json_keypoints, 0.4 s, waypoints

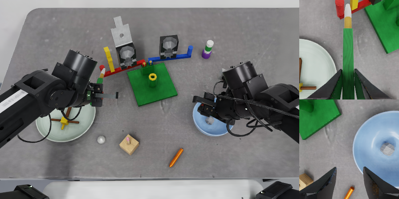R 253 -153 132, 31 33 -89, -15 -91 -39, 35. L 301 169 151, 48 -9 -87, -11 -99 4, 14. Camera -9 14 713, 46 -1 -89, -1 -100 0
{"right": {"points": [215.6, -193.1, 239.2, 257.4, -128.4, 143.2, 249.1, -178.2, 121.7]}, "left": {"points": [243.2, 180.2, 255.9, 298.8, 152.4, 151.9, 302.6, 186.0, 150.4]}}

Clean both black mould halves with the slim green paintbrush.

{"right": {"points": [212.1, -173.9, 225.9, 243.1, -113.6, 123.3, 227.7, -161.6, 104.6]}, "left": {"points": [263.5, 233.7, 257.9, 319.6, 199.0, 157.2, 325.3, 218.1, 155.7]}}
